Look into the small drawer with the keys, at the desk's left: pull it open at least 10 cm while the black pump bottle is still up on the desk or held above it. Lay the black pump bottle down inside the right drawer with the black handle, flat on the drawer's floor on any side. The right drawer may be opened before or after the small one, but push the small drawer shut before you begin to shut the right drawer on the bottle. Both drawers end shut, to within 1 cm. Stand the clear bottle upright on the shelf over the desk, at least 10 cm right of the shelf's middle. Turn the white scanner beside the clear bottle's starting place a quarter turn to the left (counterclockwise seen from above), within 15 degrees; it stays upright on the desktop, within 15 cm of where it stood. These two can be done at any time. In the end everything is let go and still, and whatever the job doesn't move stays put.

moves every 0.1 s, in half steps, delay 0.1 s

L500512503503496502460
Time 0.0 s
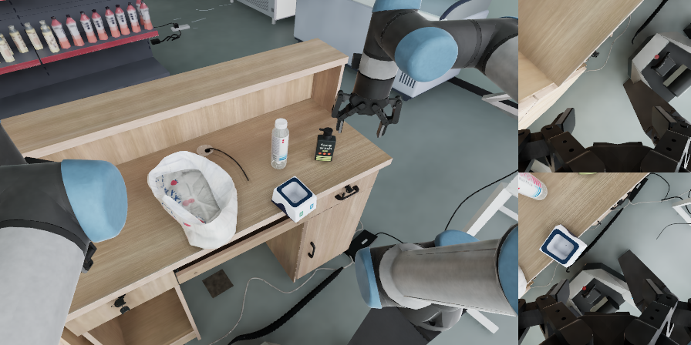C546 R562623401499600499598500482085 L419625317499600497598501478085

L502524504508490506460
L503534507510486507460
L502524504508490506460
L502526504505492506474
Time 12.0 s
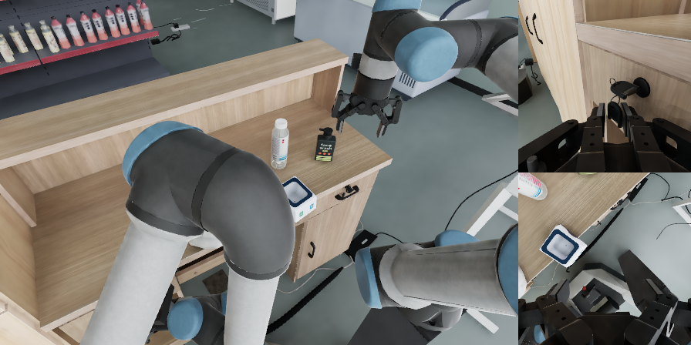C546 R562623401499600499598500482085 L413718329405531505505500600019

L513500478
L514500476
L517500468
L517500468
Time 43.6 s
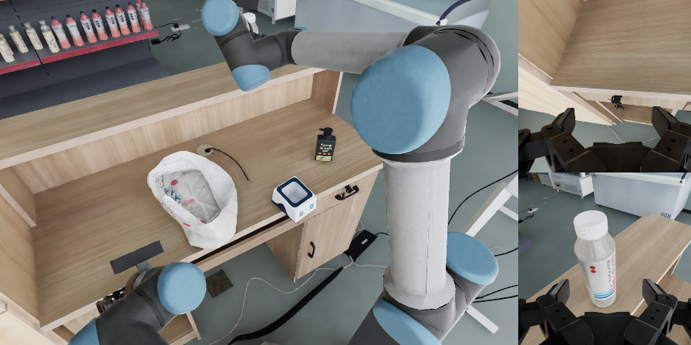C546 R494601483518554582596508474085 L427675328439573530569530565085

R509508477499510509500
R510508478499510509500
R510508478499510509500
R511512474499512509500
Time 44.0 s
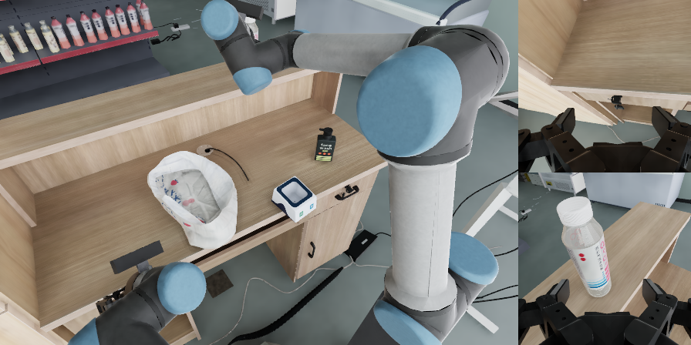C546 R496605479520557580593513467085 L427675328439573530569530565085

R511512474499512509500
R511514474499512509500
R510512475498510510500
R510512475498510510500
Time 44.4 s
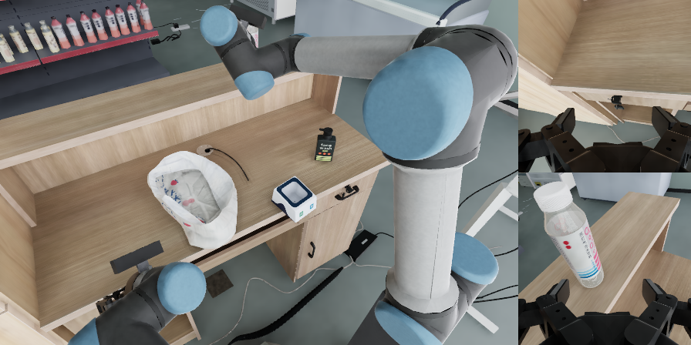C546 R498609475523559577590518460085 L427675328439573530569530565085

R510512475498510510500
R511512474499512509500
R511514474499512509500
R511514474499512509500
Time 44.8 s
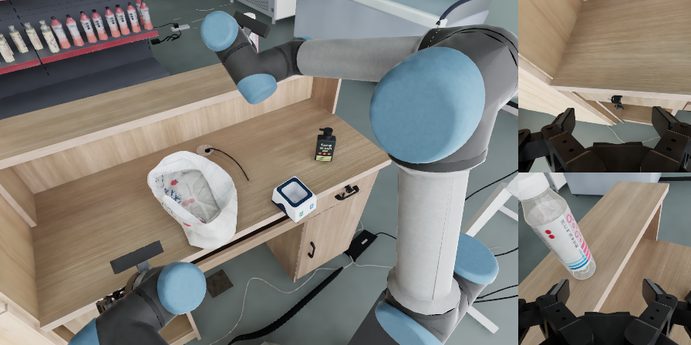C546 R499612471524562575586522454085 L427675328439573530569530565085

R512514476498510510500
R510512475498510510500
R510512475498510510500
R511514474499512509500
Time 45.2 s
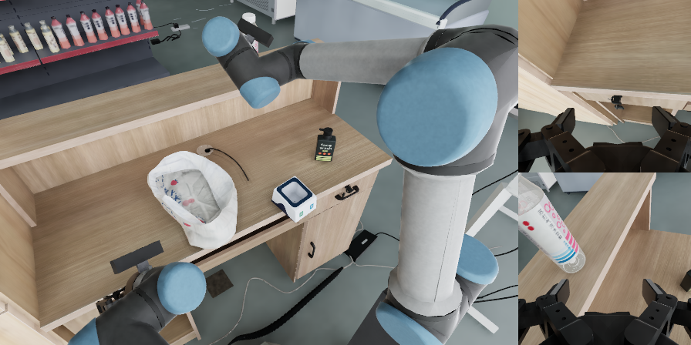C546 R501617466526565572581526447085 L427675328439573530569530565085

R513514475499512509500
R511514474499512509500
R510514475498510510500
R510514475498510510500
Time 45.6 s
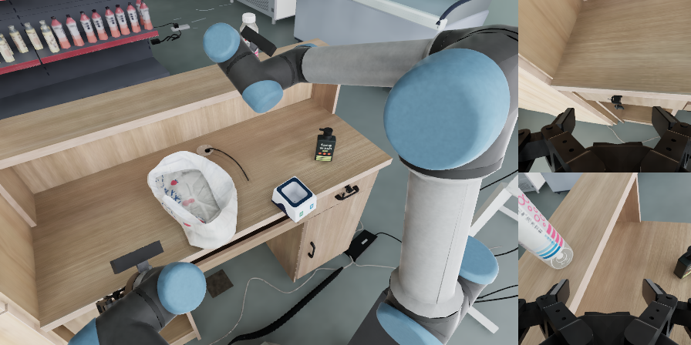C546 R503620462527567569576529442085 L427675328439573530569530565085

R510514475498512510500
R510514475499512509500
R510514475499512509500
R510516475498510510500
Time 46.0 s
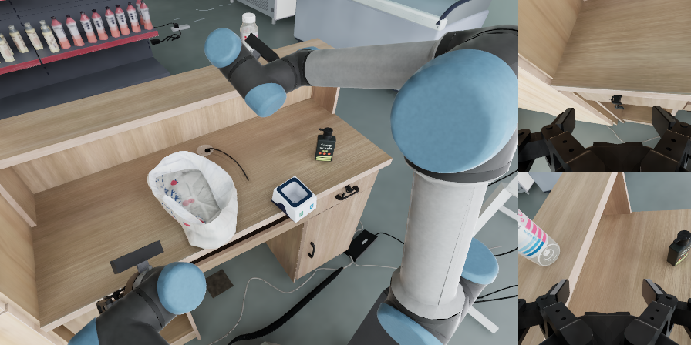C546 R504624458528570566570532436085 L427675328439573530569530565085

R510514475498510510500
R510514475498510510500
R510514475499512509500
R510514475498512510500
